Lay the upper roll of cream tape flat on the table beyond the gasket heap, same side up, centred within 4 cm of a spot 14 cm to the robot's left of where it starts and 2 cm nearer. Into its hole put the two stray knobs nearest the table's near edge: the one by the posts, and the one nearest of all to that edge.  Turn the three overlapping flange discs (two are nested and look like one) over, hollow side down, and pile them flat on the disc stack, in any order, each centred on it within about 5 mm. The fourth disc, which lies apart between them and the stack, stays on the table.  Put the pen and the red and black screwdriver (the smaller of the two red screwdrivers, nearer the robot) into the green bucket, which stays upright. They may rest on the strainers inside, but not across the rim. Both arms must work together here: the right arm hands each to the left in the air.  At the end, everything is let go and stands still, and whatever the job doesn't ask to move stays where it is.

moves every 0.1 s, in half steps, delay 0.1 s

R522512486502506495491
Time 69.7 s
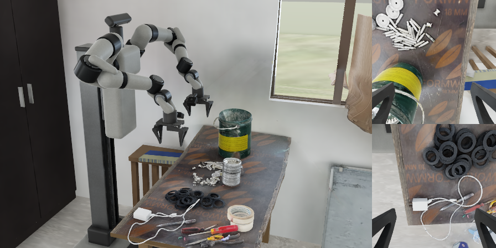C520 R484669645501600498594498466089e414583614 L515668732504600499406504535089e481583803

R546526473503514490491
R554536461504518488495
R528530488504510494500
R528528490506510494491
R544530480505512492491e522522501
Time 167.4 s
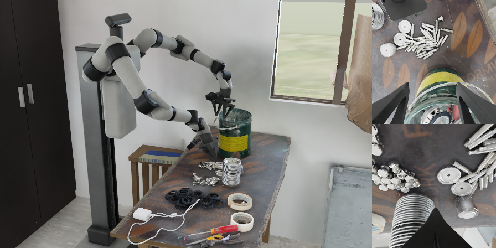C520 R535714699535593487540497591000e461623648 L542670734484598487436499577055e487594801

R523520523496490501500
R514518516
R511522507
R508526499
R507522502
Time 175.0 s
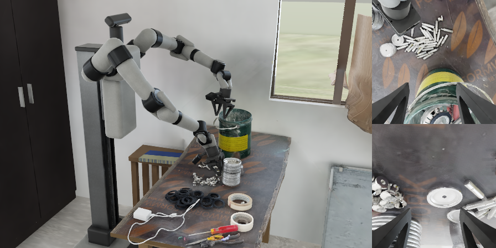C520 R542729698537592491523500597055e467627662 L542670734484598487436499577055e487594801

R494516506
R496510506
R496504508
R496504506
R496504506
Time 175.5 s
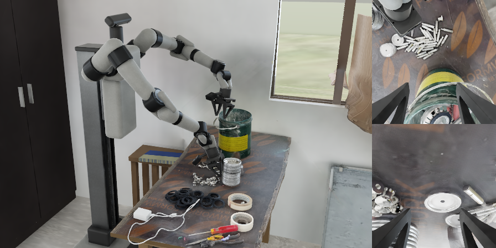C520 R542730699537593492522500598055e467627664 L542670734484598487436499577055e487594801

R497504503
hold
hold
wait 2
R501500504
R501502508
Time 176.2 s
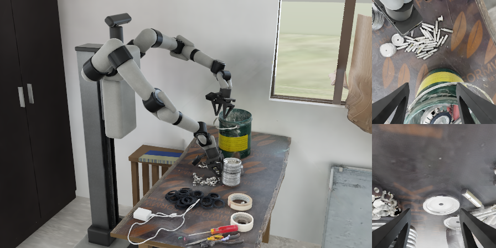C520 R542731699536593492521500598055e467627665 L542670734484598487436499577055e487594801

R501504508
R499506504
R500506500
R500506500
R499504503
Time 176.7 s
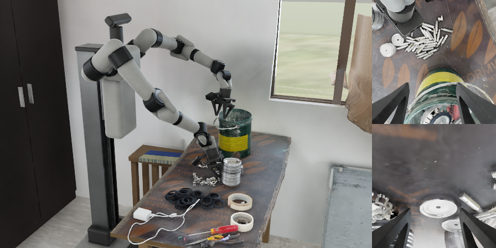C520 R542732700536593492521500598055e468628666 L542670734484598487436499577055e487594801

R499502503
R501502502502498499480
R500500500499498498480
R499500498500500500489
hold
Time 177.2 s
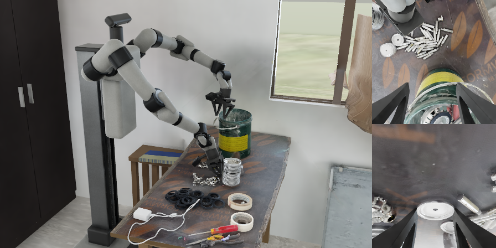C520 R542732701537593493520499598040e468628666 L542670734484598487436499577055e487594801

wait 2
R497484499499500498506
R496468501
R497456499
R501456485
R499476485
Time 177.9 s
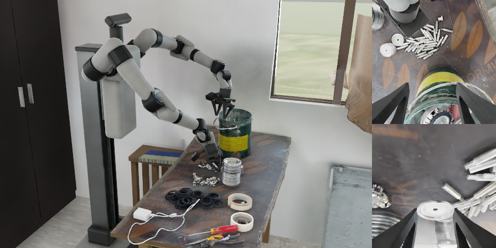C520 R541726704537593495519498598040e467626662 L542670734484598487436499577055e487594801

R500494489
R499502492
R498502494
R498502494
R500502494
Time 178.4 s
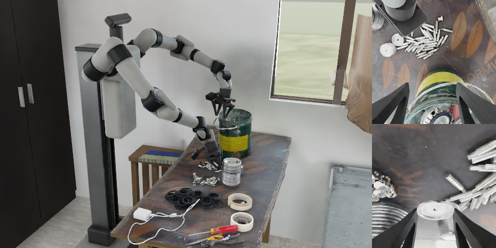C520 R541724702537593494519498598040e467625659 L542670734484598487436499577055e487594801

R499500498
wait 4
R494480500515500501500 L483492476489492506500
R490460502530502502500 L464484453478486514500
R496466489523502500500 L469488462481490513500
R498466482523504500500 L470490468485488512500
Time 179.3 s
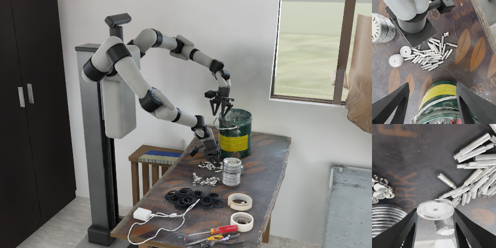C520 R539720703536593504520487597040e465623653 L538667728479595477433503574055e487593801

R489458498532502501500 L462488459480484516500
R494466500525502499500 L464492466484490514500
R495466487525502499500 L467498467482488515500
R485456495535502502500 L459496457477484519500
R480450486541502502500 L453500451474482522500
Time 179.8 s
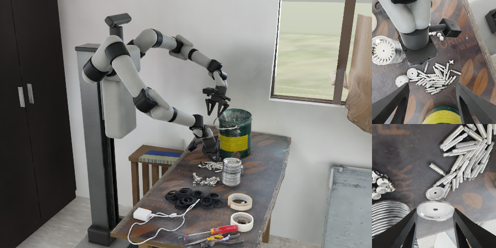C520 R537711703536590526523465591040e460620643 L531663717472587459424507565055e486594802

R481452477539504501500 L456506454474482522500
R475462473539504501500 L470512468474482522500
R472466476540504500500 L475514479474482522500
R473466472541504502500 L482514485472482523500
R466472470541502502500 L488516490474480522500
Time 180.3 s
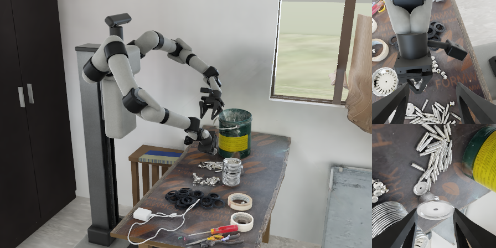C520 R532700698537575554525436572040e451617632 L523663707465567435415506552055e484598803

R465472468541502502500 L490518489473480520500
R465472468541504502500 L490516489473480520500
R465472468541504502500 L490518489474480522505
R464472466541504502500 L490520489473482520505
R466472465541504502500 L491520488471482521505
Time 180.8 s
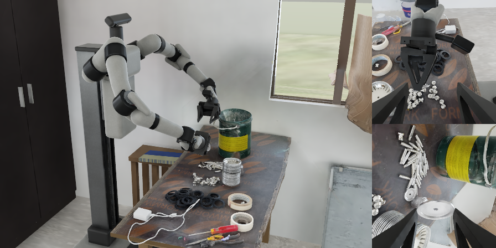C520 R523691691538552577527415545040e443618626 L520666703467543416407501536057e482605805

R467476463539504503500 L490520484471482521500
R470476468540504505500e459544493 L491522486472480523500
R472474476542504504500e456556497 L491520486472480523500
R475472501541502502500 L493520486471480521500
R475470524542500504500 L493520486471482521500
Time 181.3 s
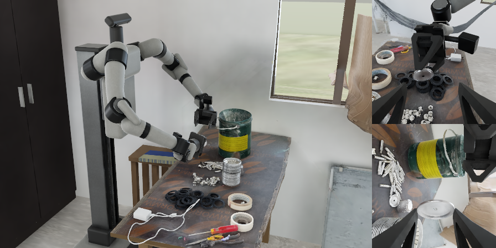C520 R518683683541524588529405512040e436625624 L518670700476515404403491522060e479617804

R490474520526500501500 L493516486471482521500
R497486510513500500500 L491516488471482521500
R499494504e481530507 L493514488471482521506
R501494504e478536510 L493516488470482523506
R495502508 L491516480480488516500
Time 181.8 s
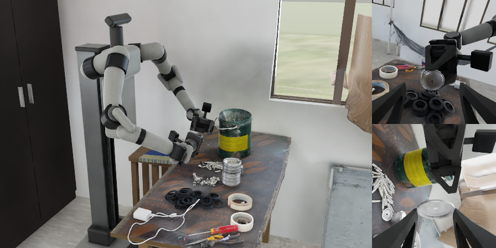C520 R516679684542511590530405498040e431632625 L517673696492488401403478511063e474630801

R488508513 L489518476492494507500
L494514477
R505496496e477534513 L497512480
Re474540516 L496512484498500501500
R494506506 L496510489
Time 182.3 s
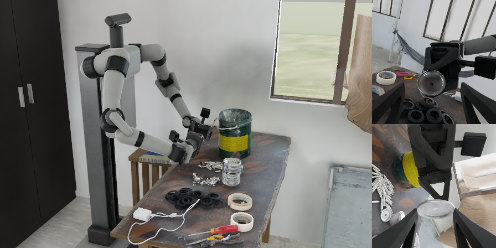C520 R516679684541511590530405498040e429636627 L516676691497481402404473509065e472637796

R489506510 L494510489
R502496495 L495510491
R505494492e480532516 L495510491501498502500
R502498495e479536518 L494510489
R495504504 L495510493
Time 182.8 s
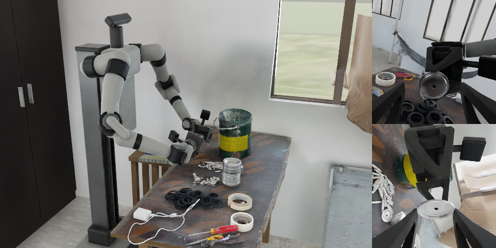C520 R516679684541511591530405498040e427640629 L516677689497480402404473508065e472640794

R491506510 L495506498
R502498495 L496508501
R505496492 L494508502
R503500497 L496508501
L496508501
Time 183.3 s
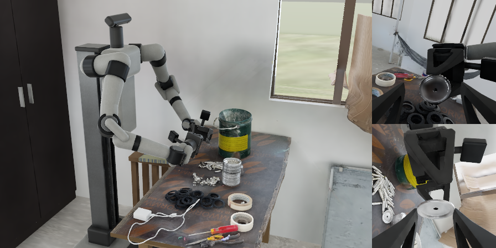C520 R515679685541511591531405497040e425642630 L516677688497480402404473508065e471640794

L496506501
hold
hold
hold
hold
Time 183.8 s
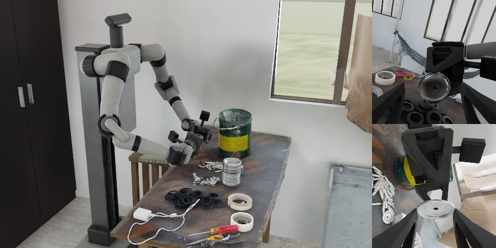C520 R515680685541511591531405497040e425643630 L515678688498480402404473508065e471641794

L497502492
L496504489
L495506487
L494504489
L494504489
L494504489
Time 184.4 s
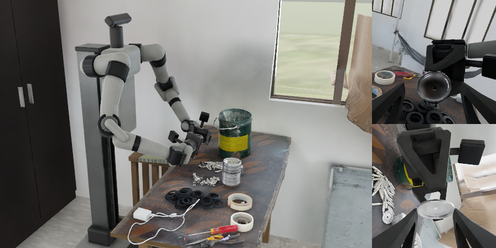C520 R515680685541511591531405497040e425643630 L515679686498480402404473508065e471642793

L495504487
L493504488
L495502491
L496502495
hold
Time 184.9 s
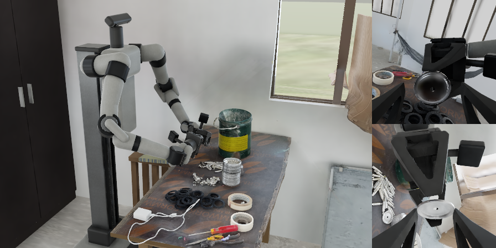C520 R515680685541511591531405497040e425643630 L514680684498480402404473508065e471643791

L499500498500500500471
L499500498500500500471
L499500498500500500482
hold
hold
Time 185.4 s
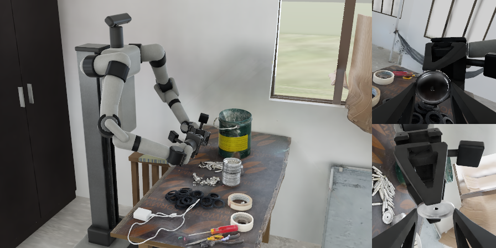C520 R515680685541511591531405497040e425643630 L514680684498480402404473507040e471643791

hold
L497498499500500500506
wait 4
R500498500500500500518
R500498500500500500518
R500498500500500500512
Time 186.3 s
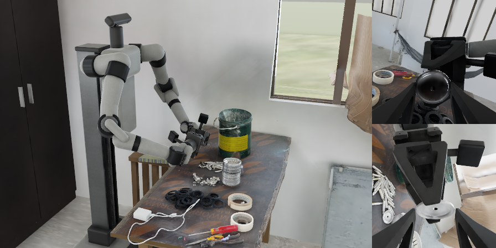C520 R515680685541511591531405498050e425643630 L513680684498481402404473507040e471642792

L505500502
L505500502
L504500501
L504498501
R498502482491500503500 L509500518515502495500
R498502465483500506500 L510502535529506492500
R499502449479500506500 L522504543538508486500
R501502444476500504500 L529506539538508486500
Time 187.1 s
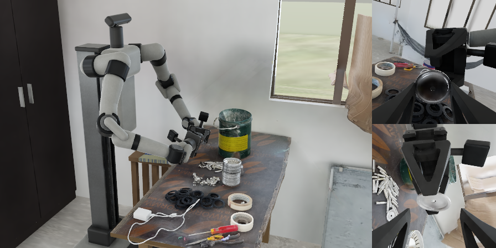C520 R514679683539516591533406503056e424640628 L514681687495493400404474507040e473637795

R480518456470500506500 L527508528538508488500
R462536465465502508500 L525506523538508488500
R457550488462504512500 L531506521536508487500
R463558505460504512500 L537506521536508487500
R478546523462504512500 L537510521536508489500
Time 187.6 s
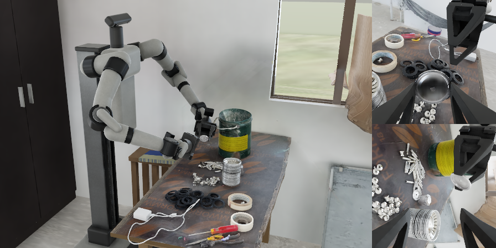C520 R509686676538544581539413529056e419631621 L521683694489526404402482506040e480623800

R494534525461504510500 L537508519536508487500
R504528535463504509494 L537506519536508487500
R510530541463502509494 L536506517536508487500
R517530547460502508493 L535504515536510487500
R523526558462502507500 L534506513535510490500
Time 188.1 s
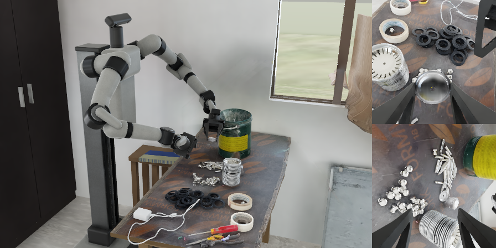C520 R507696685534572561549432554050e418630621 L531687700488557419401489507040e486614798

R523520564464502507495 L534506513535510490500
R525524559464504507500 L537508514536510489500
R524522561463504505494 L536506511535510490500
R524522561464504507500 L536504511534510488500
R524522560464502507495 L534506511535510490500
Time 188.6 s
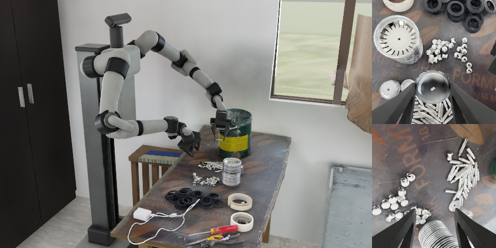C520 R511704700528590533555457571042e427639630 L540690705489581442401495513040e491609792

R526526554462504507500 L534508511535510490500
R527526558462504507495 L533510509535508490500
R526524561464504507500 L530512506535510490500
R525530557472502504500 L534520507531508491500
R525538553478502504500e556504573 L539526507525508493500
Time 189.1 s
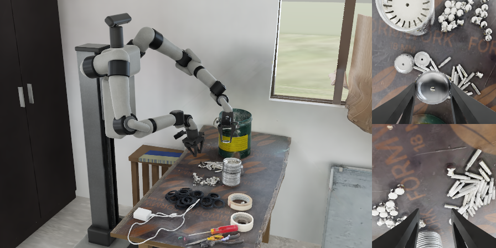C520 R515712714521598502559486579035e440647647 L549694710494595471402499519040e497607782

R521550539488504502500e543500559 L538544505514504497500
R516550528494502500500 L532552501
R520540520 L525550498
R510528511 L507534495
R505510507 L504528494
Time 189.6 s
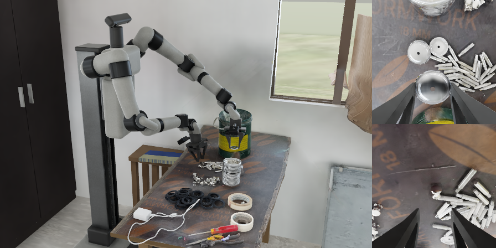C520 R517723722519598493560494580035e448648660 L558704712497598480402501520040e500612773

R506500500 L510524492
R508500497 L511526496
R508500497 L503526497
R507500495 L502520495
R505502496 L502516495
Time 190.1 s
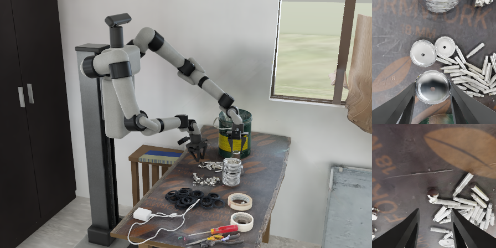C520 R518724723519598494560494580035e448649661 L561709712496598480402501520040e500616769

L503514497
L501514496
L499514496
L499514496
L499510496
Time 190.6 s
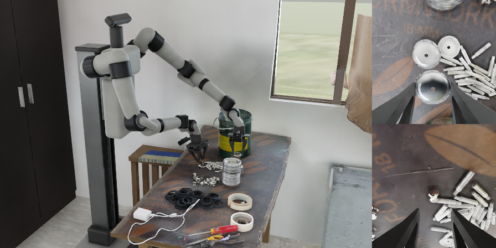C520 R518724722519598493560494579035e448649661 L563712712497598480402501520040e500617766

L499506496
L497504497
L497502497
L497502497
L497502497
L497502497
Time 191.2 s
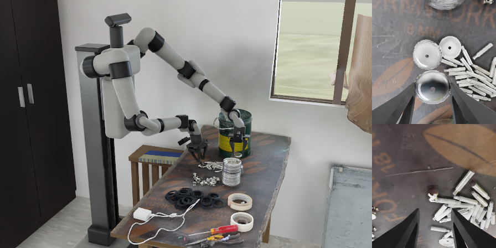C520 R518724722519598493560493579035e448649661 L563712712496598480402500520040e500618765

hold
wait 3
R500512500 L503510486
R500524500 L506518475
R497520499 L499516475
R498516501500498500494 L497514474
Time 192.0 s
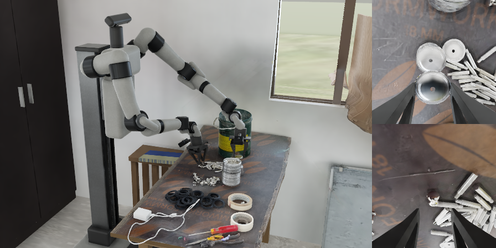C520 R518727722519598493561494579035e448649662 L564715710496598480402500520040e500620762

R503512503500498500494 L505514483
R500516500 L503512484
R499512503 L498510482
R499506503 L499506485
R499504503 L501508496
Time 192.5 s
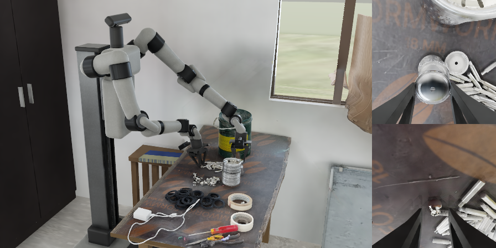C520 R519730722519598493561494579029e448649663 L564717705496598480402500521040e500622756

R499504503 L500510500
R499504503 L498510501
R499506503 L497510499
R499506503 L501510496
R499504503 L501508497
